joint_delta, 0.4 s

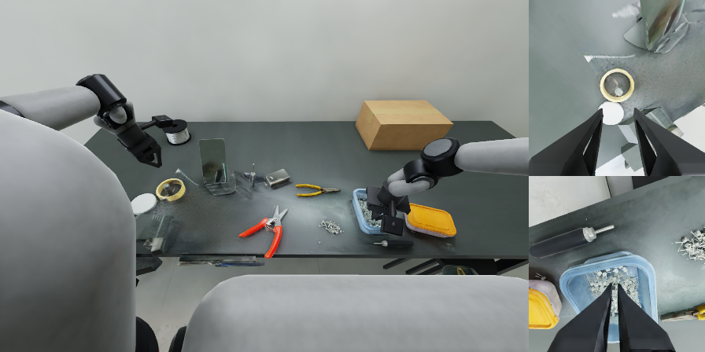R joints -68 60 -90 -92 -44 -35 -41, 395 -268 38, -1 -1 -100, 30 95 -1, 7. L joints -57 64 -52 -86 24 52 -55, 520 400 154, 14 -11 -98, -64 -77 0, 41. Torso joints 567. Base. Camera 65 59 561, 69 1 -72, 0 -100 -1

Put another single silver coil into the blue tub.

R500499504500500501501494 L500500500500500500500501 B500500500
